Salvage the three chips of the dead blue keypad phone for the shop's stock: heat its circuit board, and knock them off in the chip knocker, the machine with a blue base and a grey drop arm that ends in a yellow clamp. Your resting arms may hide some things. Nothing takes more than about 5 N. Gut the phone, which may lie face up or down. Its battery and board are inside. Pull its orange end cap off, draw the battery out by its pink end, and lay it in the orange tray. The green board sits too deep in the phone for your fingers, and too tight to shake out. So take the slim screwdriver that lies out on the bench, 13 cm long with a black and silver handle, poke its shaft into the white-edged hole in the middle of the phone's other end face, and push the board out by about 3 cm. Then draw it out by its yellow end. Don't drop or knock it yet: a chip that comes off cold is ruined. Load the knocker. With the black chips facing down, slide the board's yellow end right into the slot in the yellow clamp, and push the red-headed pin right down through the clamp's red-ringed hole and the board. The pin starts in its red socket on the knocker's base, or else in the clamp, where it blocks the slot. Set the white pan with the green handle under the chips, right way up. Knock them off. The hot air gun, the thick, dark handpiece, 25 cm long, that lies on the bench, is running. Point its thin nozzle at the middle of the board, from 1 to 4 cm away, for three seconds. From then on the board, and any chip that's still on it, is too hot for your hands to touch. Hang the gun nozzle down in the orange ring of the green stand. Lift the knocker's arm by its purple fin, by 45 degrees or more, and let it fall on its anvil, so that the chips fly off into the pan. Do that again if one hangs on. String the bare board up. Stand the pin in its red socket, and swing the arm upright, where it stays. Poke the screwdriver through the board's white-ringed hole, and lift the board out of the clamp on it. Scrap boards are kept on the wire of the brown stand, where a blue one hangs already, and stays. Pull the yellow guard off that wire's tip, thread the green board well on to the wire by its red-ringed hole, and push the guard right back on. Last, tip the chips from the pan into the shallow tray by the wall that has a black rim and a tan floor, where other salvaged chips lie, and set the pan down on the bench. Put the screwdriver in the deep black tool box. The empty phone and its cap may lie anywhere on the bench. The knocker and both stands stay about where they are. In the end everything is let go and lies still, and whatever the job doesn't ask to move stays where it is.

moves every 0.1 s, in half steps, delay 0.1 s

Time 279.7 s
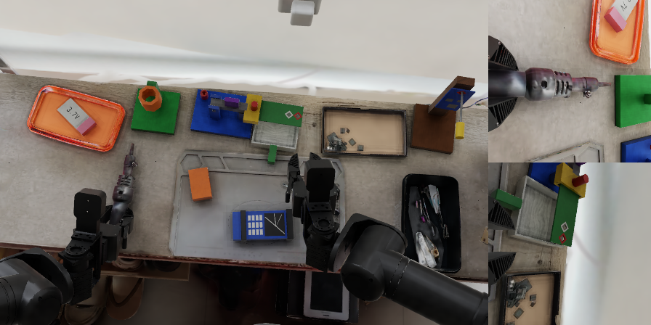C575 R530771325491559580600502510026e603703235 L433783301509582556599500484030e384665237

R511486425514468503500
R505494452508482501500
R505494460506484500500 L500482500
R503488460508480501500 L500466500
